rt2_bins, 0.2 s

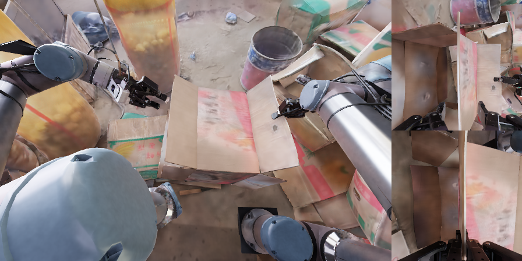R 409 -297 395, 1 60 -80, 2 80 60, 4. L 423 149 455, -7 -80 -59, 6 -59 80, 55. Camera 82 0 945, 42 3 -91, 3 -100 -1

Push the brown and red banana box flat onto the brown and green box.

0 128 128 128 128 128 128 255 125 125 126 128 127 130 110
